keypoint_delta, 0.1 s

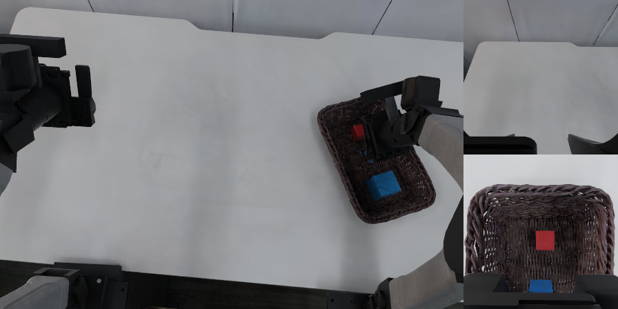R 345 808 301, -11 94 31, 95 1 30, 25. L -286 625 324, 3 70 72, 100 1 -6, 74. Camera 877, 2 94 35, 100 -2 0

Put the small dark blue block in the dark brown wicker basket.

R499526497526498513478497497 L500500500500500500500500500
